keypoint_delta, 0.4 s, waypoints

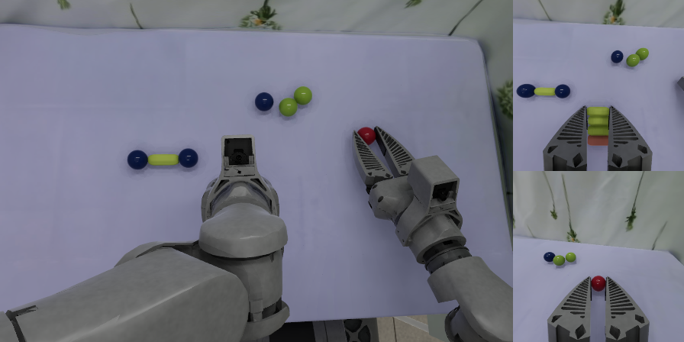R 232 597 195, -18 52 83, 98 0 21, 33. L 0 600 111, -2 93 37, 100 -1 6, 51. Camera 622, 5 98 21, 100 -5 0

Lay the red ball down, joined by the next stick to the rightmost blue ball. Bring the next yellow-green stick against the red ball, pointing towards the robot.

R492472482500501498486501498 L490473499498501493520500506
